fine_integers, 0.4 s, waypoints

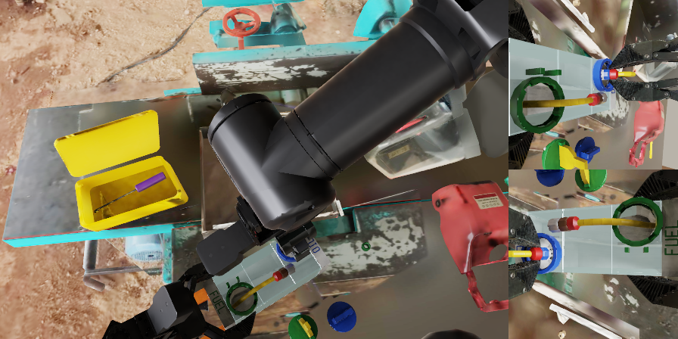R 328 -128 91, 0 -18 -98, 100 4 0, 16. L 307 -24 32, 3 -87 -50, -100 -3 0, 86. Camera 173 34 757, 42 -23 -88, -48 -88 0
32843,-12829,9116,20891,21689,-1882,1585,30691,-2363,3210,16083,-15620,9357,8599

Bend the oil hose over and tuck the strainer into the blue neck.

32986,-12656,9130,20894,21699,-1819,2990,30689,-2364,3214,16087,-15626,9366,4550
